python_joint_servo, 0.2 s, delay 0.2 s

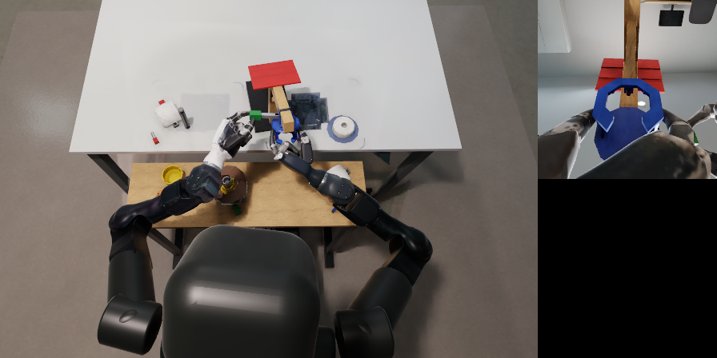R joints -40 -38 45 -15 -137 0 -9, 490 -65 248, 96 19 20, -19 98 -2, 57, tips 0 78 171, 6 151 175, -6 102 117, -26 105 118, -44 107 116. L joints -46 28 -46 -19 -74 3 52, 496 19 304, 39 -78 49, 91 24 -34, 17, tips -6 85 180, -5 127 183, 9 98 122, 27 101 123, 45 104 119. Camera 12 -37 1085, 37 1 -93, 4 -100 0
right.servo_j([-0.706, -0.660, 0.791, -0.257, -2.386, -0.007, -0.162])
right.gripper.move(0.057)
right.move_thumb(0.000, 0.078, 0.171)
right.move_index(0.006, 0.151, 0.175)
right.move_middle(-0.006, 0.102, 0.117)
right.move_ring(-0.026, 0.105, 0.118)
right.move_little(-0.044, 0.107, 0.116)
left.servo_j([-0.797, 0.489, -0.795, -0.333, -1.296, 0.046, 0.907])
left.gripper.move(0.017)
left.move_thumb(-0.006, 0.085, 0.180)
left.move_index(-0.005, 0.127, 0.183)
left.move_middle(0.009, 0.098, 0.122)
left.move_ring(0.027, 0.101, 0.123)
left.move_little(0.045, 0.104, 0.119)

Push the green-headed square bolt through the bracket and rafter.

right.servo_j([-0.707, -0.656, 0.791, -0.259, -2.386, -0.008, -0.164])
right.gripper.move(0.070)
right.move_thumb(0.000, 0.077, 0.171)
right.move_index(0.006, 0.152, 0.175)
left.servo_j([-0.801, 0.480, -0.806, -0.328, -1.304, 0.057, 0.895])
left.gripper.move(0.000)
